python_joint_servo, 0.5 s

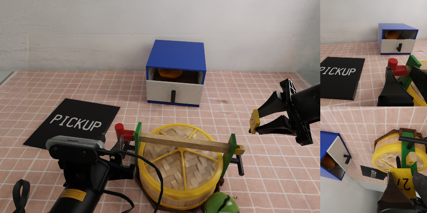R joints -4 80 -64 40 68 78, 302 -195 203, 26 57 -78, -97 15 -21, 35. L joints -66 79 -17 -65 -65 30, 274 135 175, 97 -16 -16, -16 -99 0, 35. Camera 15 33 510, 74 -1 -67, -1 -100 1
right.servo_j([-0.075, 1.405, -1.112, 0.691, 1.183, 1.363])
right.gripper.move(0.035)
left.servo_j([-1.147, 1.379, -0.303, -1.134, -1.138, 0.522])
left.gripper.move(0.035)

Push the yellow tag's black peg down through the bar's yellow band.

right.servo_j([-0.105, 1.359, -1.039, 0.797, 1.270, 1.435])
right.gripper.move(0.024)
left.gripper.move(0.036)
